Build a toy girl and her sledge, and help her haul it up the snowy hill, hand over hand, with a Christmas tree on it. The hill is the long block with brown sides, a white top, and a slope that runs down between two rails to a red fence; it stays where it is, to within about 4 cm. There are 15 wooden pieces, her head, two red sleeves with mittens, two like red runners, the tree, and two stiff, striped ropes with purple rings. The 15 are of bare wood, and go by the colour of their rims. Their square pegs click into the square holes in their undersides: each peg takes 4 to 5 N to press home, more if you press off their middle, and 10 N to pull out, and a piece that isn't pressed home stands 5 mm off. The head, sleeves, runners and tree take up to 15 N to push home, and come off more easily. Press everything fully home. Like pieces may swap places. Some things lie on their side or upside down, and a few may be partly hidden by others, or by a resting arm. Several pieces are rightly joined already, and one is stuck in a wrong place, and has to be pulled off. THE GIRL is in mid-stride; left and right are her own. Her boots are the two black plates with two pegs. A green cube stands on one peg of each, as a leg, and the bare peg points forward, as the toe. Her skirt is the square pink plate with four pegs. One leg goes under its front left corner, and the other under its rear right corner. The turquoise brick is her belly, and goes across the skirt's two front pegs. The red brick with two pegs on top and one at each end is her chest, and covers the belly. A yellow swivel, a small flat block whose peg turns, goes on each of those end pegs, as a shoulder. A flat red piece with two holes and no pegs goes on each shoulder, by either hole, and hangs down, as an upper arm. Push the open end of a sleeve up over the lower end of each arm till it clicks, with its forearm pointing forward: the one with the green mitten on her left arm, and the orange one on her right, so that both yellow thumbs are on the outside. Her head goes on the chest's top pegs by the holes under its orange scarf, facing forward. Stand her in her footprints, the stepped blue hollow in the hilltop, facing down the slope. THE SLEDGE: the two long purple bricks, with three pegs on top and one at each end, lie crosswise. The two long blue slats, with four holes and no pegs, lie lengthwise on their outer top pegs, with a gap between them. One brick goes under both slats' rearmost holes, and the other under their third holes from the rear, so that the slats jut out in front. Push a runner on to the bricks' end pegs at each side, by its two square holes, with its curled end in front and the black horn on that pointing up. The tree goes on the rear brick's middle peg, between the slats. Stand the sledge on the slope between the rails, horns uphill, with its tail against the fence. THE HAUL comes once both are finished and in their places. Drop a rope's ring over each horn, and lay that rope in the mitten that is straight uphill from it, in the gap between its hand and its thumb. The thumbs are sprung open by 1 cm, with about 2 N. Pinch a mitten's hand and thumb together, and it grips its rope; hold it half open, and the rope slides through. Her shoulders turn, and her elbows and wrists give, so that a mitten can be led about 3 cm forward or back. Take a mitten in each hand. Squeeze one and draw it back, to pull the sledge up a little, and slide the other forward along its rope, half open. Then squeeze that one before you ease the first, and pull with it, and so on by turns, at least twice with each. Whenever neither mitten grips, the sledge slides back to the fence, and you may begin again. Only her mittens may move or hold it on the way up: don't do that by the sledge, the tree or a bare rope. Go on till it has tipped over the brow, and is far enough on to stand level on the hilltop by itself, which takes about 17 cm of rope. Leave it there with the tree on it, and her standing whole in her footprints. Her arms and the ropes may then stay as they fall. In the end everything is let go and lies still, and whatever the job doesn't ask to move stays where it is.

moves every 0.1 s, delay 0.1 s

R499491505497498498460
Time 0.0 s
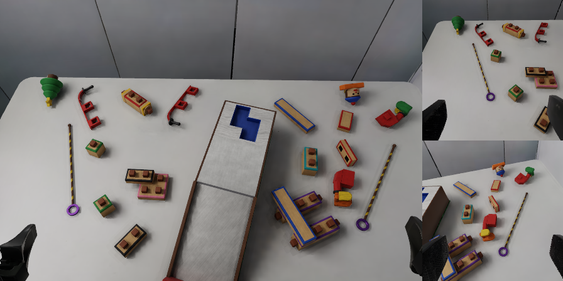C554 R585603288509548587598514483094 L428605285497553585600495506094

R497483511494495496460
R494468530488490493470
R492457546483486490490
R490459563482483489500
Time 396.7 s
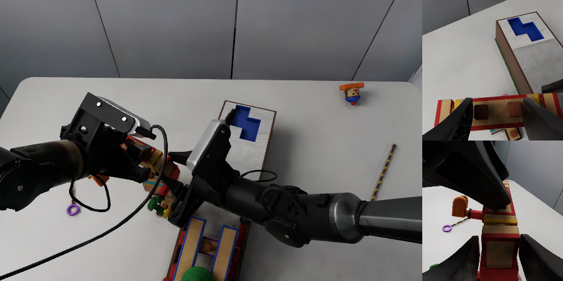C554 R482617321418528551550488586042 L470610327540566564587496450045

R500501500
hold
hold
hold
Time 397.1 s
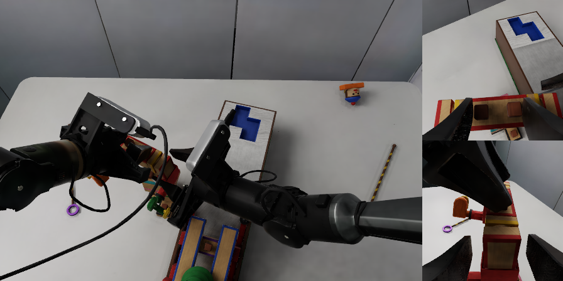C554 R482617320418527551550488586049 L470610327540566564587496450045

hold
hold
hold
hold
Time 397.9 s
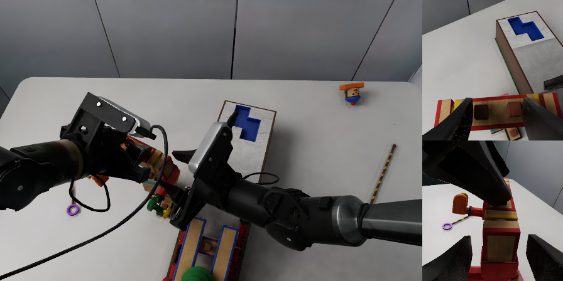C554 R483617320419528551550488586049 L470610327539566563587496450045

R518492490
R518492490
R515494492
R511496494
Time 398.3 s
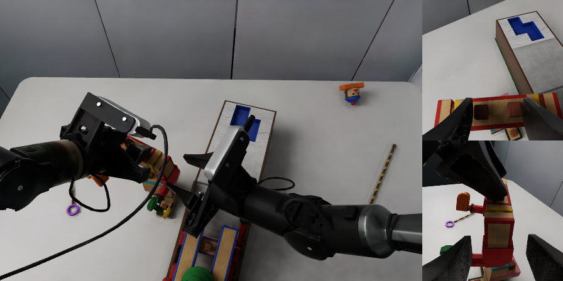C554 R489615316419527551550488586049 L470610327539566563587496450045

R506499497
R503500499
R502500499
hold
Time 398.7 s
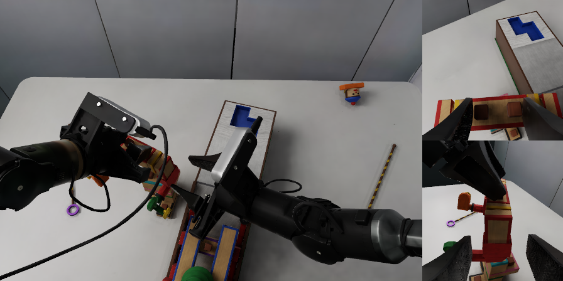C554 R490614315418527551550488586049 L470610327540566563587496450045

hold
hold
hold
hold
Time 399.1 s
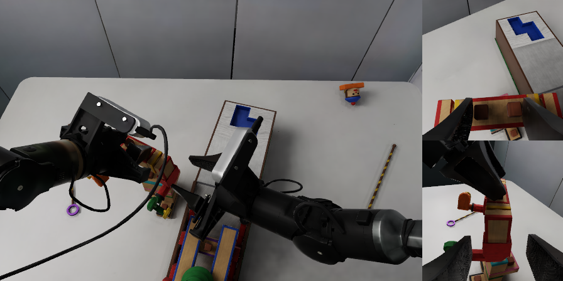C554 R490614315419527551550488586049 L470610327540566563587496450045

hold
hold
hold
R503506510500503496500 L493499507500497500490
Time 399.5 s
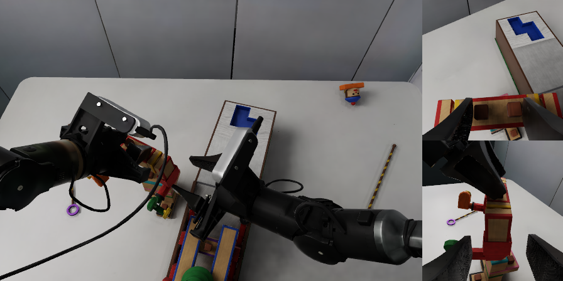C554 R491614315419527551550488586049 L470610327540566563587496450045

R506511520500506491500 L486497513501493500490
R512527535497509479500 L469495527501486500490
R518540549494512470500 L455493537501481500490
R516547540487506467500 L443491541501478500490
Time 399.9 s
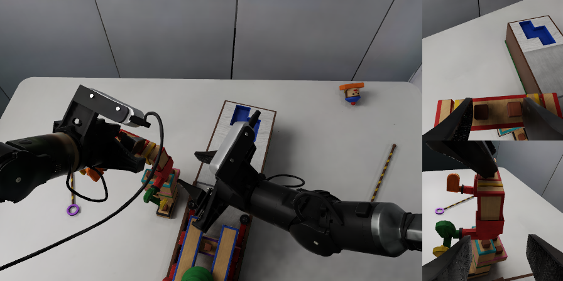C554 R493617319424535555553484584049 L467609330536566566589496455045

R511549526481498468500 L438491540502477499490
R504537510481494477500 L435491535501477499490
R493521500485489488500 L456495522501484499490
R489508496491489497500 L478497511501492499490
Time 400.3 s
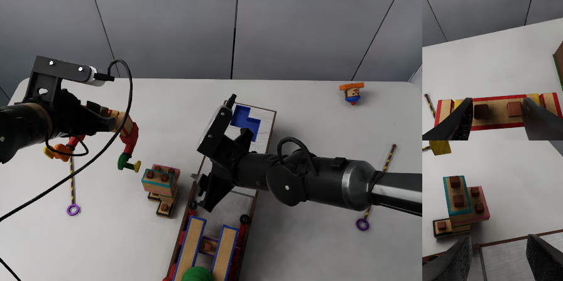C554 R498632329444569546548482586049 L446606345516565574598497482045

R478503493488483501500 L471498513501490499490
R465502494488481504500 L454496518501486500490
R456503495489479507500 L441493522501482500490
R463508497493486506500 L452493516502485500490
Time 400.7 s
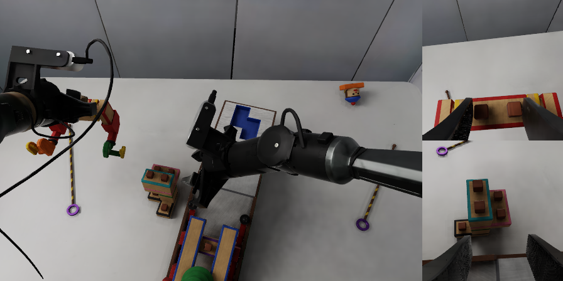C554 R490633328437573527533494594049 L435605350506565576600496495045

R474511499496493504500 L466496510501489499490
R487508501498498501500 L481499505501494499490
R493504501 L490500503
R497501498 L495500500
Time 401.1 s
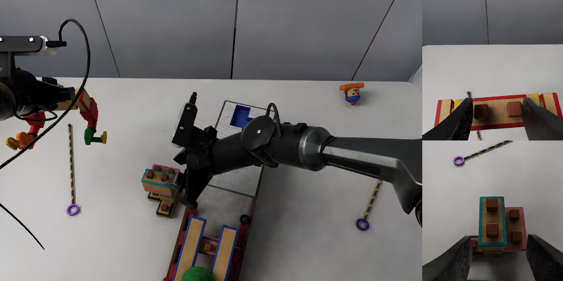C554 R483636328432571518526500597049 L425603353498564576600496506045

R499500495499498500500 L498499499
R499501495 L498500499
R499501496 L498500499
R499501496 L498499499
R499501496 L498500499
R499501496 L498500499
R499500497 L498500499
R499500497 L498500499
R499500497 L498500499
R499500498 L498500499
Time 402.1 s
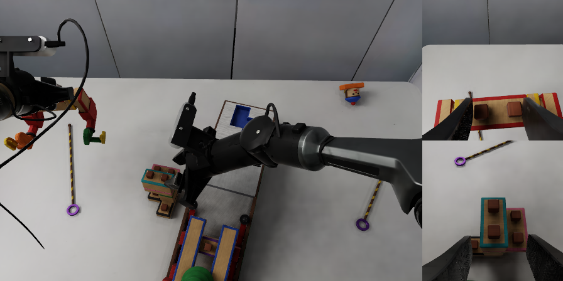C554 R482636328432571518526500597049 L425603353498564576600496507045

R499500498
R499500498
R499500498 L500498500
R499500498 L500498500
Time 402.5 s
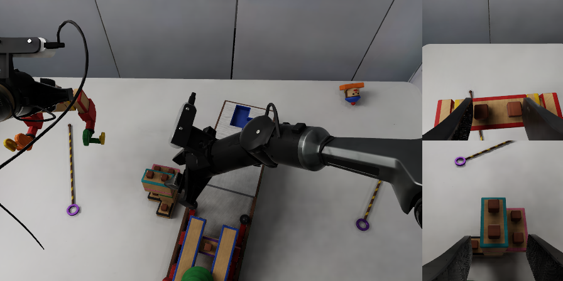C554 R482636328432571518526501597049 L424604353497565576600496507045

R499500498 L500498500
hold
hold
hold
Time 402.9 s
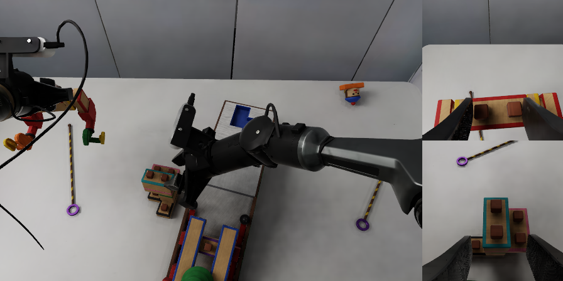C554 R482636327432571517525501597049 L424604353497564577600496507045

hold
R496505501
R491509501
R485515503
R480519505
R479519507501500501500
R480518509
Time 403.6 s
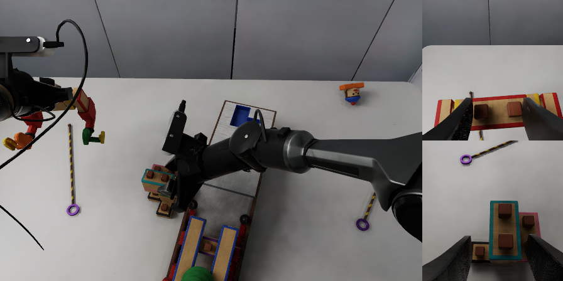C554 R478641326432572514523502597049 L424603353497564577600496507045

R485514508
R489510507
R494505506
R497502505
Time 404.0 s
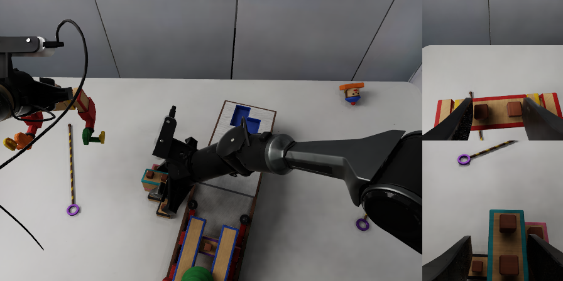C554 R473645327431571514522502598049 L424603353497564577600496507045

R499501505
R499501505
R499501505
R499501505
R499501505
R499501505
R500501504
R500501502
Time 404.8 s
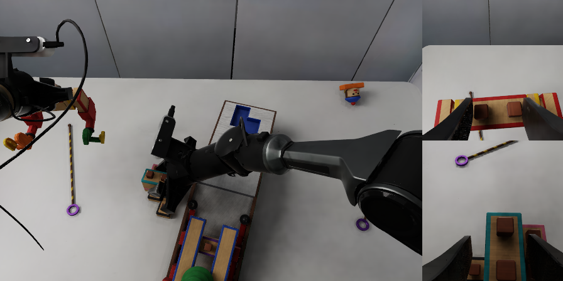C554 R473646328431571515522501597049 L424603353497564577600496507045

hold
hold
R500501500500501500468
R500501500500501500468
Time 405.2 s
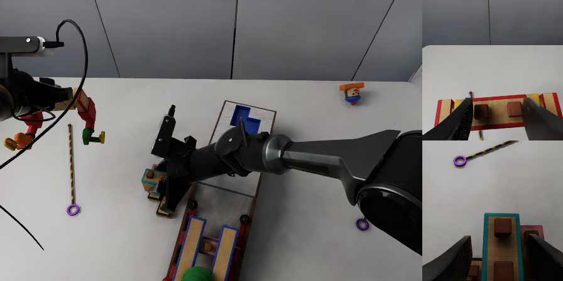C554 R473646328431571516523501597043 L424603353497564577600496507045

R500501500500500500481
R501501500500500500488
R501501499500500500488
R501501500500500500488
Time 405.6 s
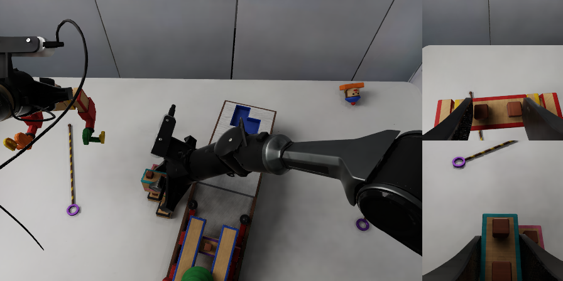C554 R472645329431570516524501597031 L424603353497564577600496507045

hold
hold
hold
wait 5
R500496499
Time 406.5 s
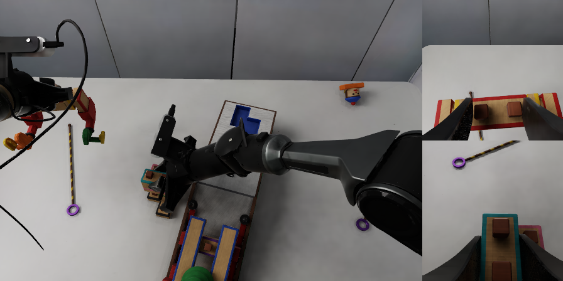C554 R472645329431570516524501597031 L424603353497564577600496507045

R500491499
R500470503500499500490
R499449508500499502490
R501431521500499504490
R505422534501499505490
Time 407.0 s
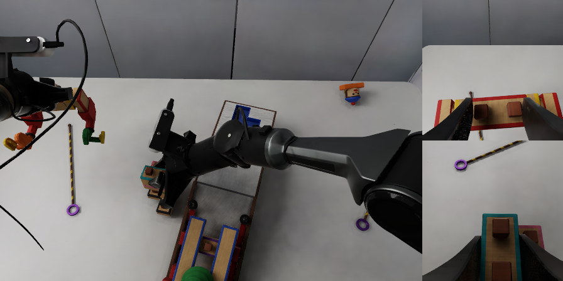C554 R473639329431571515523502597031 L424603353497564577600496507045

R519429545501501502490
R531439550
R545457551501503498490
R554470550501503497490
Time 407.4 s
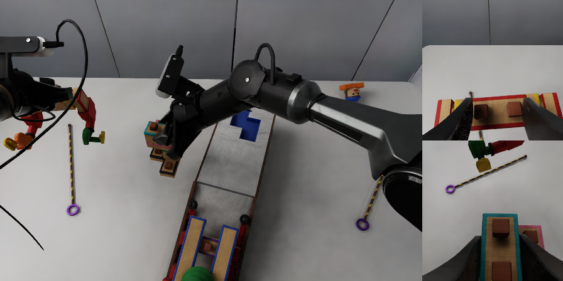C554 R478619344430569515523503597031 L424603353497564577600496507045

R560484546501504497490
R564492543501503498490
R567498540
R569500537501502500490
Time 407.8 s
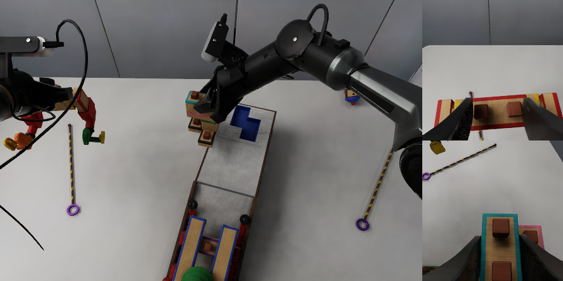C554 R499616359433572518528502596031 L424603353497564577600496507045

R562507530
R555513523501501502490
R532515512
R514515503
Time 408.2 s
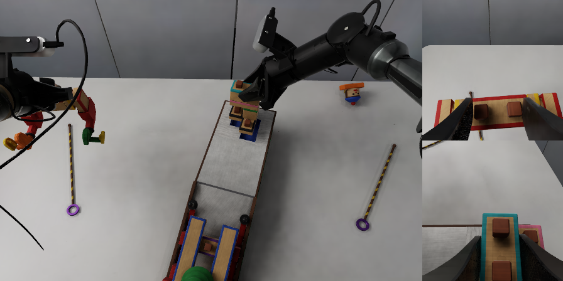C554 R521620369433572521531501595031 L424603353497564577600496507045

R500507499
R497500499
R495493501502500502490
R493490502503500502490
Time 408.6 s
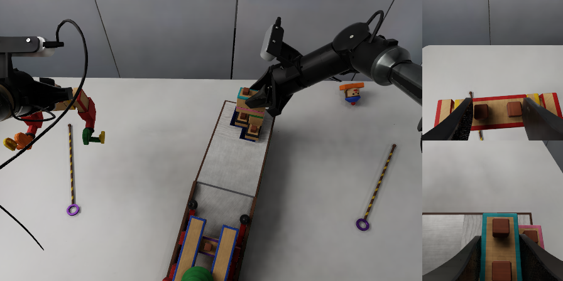C554 R523624368433571519529503596031 L424603353497564577600496507045

R494491502502500502490
R495492502
R496492502
R497492502
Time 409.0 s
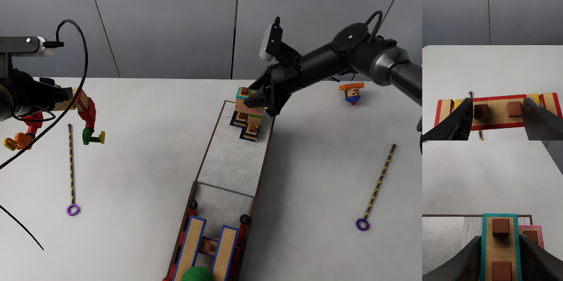C554 R522624368432571519529502596031 L424603353497564577600496507045

R497492502
R497492502
R497492502
R497492502
R497493501
R498494501
R498496500
R499497500
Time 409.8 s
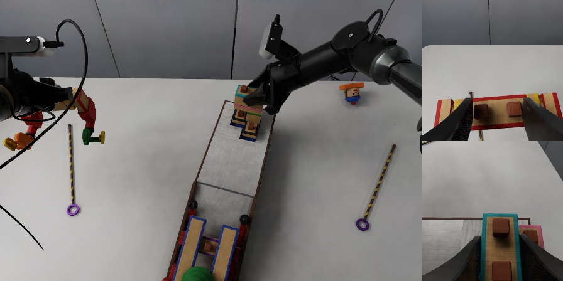C554 R522623369432570520529502596031 L424603353497564577600496507044

R499497499
R499497500
R499497500
R500498499
R500498499
R499498499
R499498499
R500498499
R500498499
hold
R500500499
R499503498
R499507498
R500510498
R500511499
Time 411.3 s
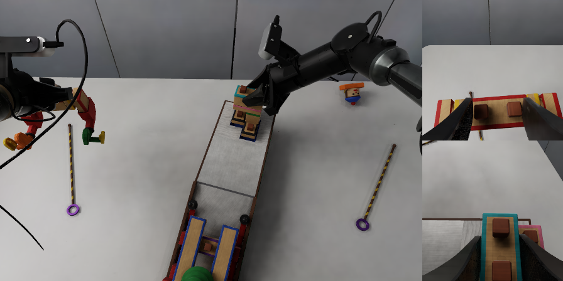C554 R521623369431570520529502596031 L424603353497564577600496507044

R500512500
R500513501
R500514502
R500512501
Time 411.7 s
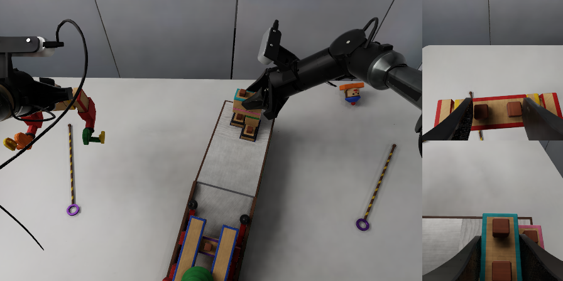C554 R521626369431570520529501596031 L424603353497564577600496507044

R500509501
R500507500
R500505500
R500504500
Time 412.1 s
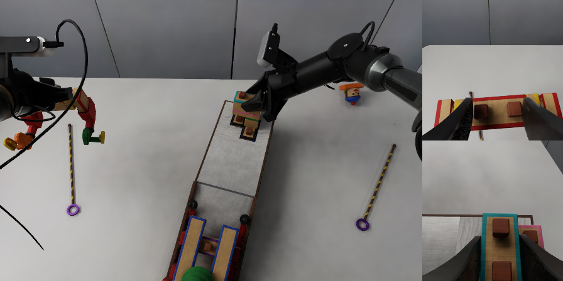C554 R521628369431570520529501596031 L424603353497564577600496507044

R500504499
R500504499
R500504500
R500504500
R500504499
R500504500
R500504500
R500504499
R500504499
R500504500
R500504500500500500520
R500504499500500500520
R500504499500500499514
R501506499
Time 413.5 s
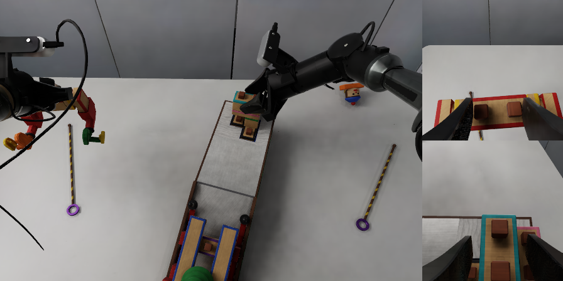C554 R521627370431569521529500596049 L424603353497564577600496507044

R501506498
R502506498
R502506498
R502506498
R502506498
R502506498
R502505498
R501504499
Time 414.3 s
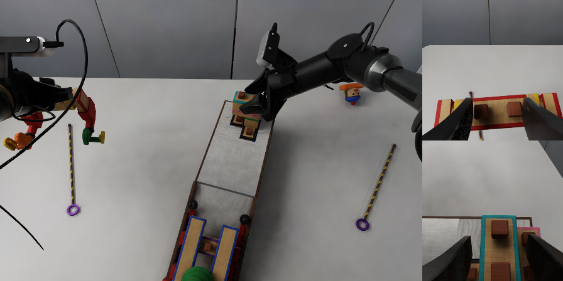C554 R521628369431569521529500596050 L424603353497564577600496507044

R501503499
R501502499
R501502500
R501502499
R501502499
R500502499
R501502500
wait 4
R505497499 L509496506500502500490
R509493498 L519492511499505500490
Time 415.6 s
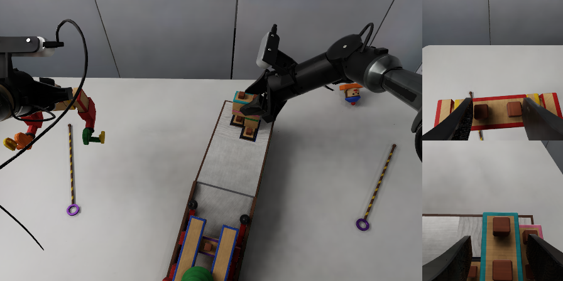C554 R521628369431570521529500596050 L424603353497564577600496507044

R524484496498503499528 L540482521499509499490
R538475493498506497528 L557477528497512499490
R555485495496518491515 L570476529496513499490
R564498498494528486500 L575476526496513499490
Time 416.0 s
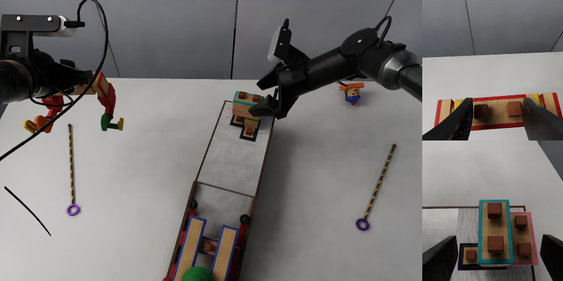C554 R526625369433571522532500595076 L435597358505563578600493499044

R574512506496540483500 L577478520496511500490
R581518516500547483500 L577479515496510500490
R583520528507546486500 L578481509497508500490
R582520537512543489500 L578482506498507500490
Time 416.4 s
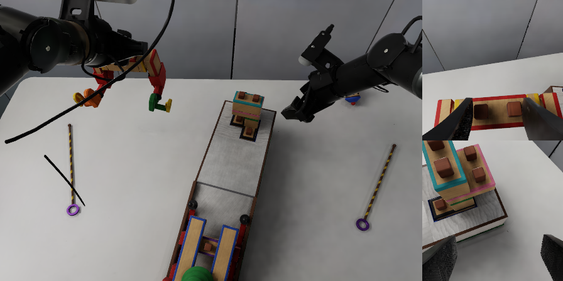C554 R551627368462583541568495573077 L465587365518564574598491484044

R579521543517538492500 L579488503499505499490
R576521545520534495500 L580492501500504499490
R574526545523530498500 L578508503501502499490
R573528544526527501500 L576520505501502499490
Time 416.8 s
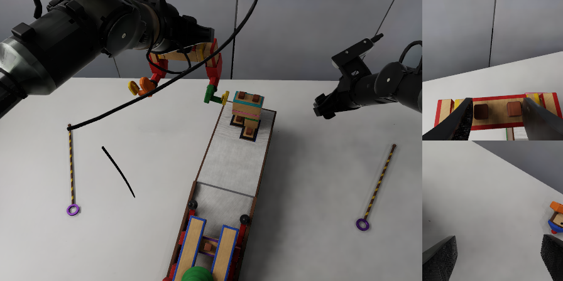C554 R577635380493577564590478537077 L492582365526563573596488476044

R565528538529522505500 L568539508501502499490
R556527534533517511500 L563551509501503500490
R537524531531508516500 L548554507502503500490
R524521529529503518500 L535553505501503501490
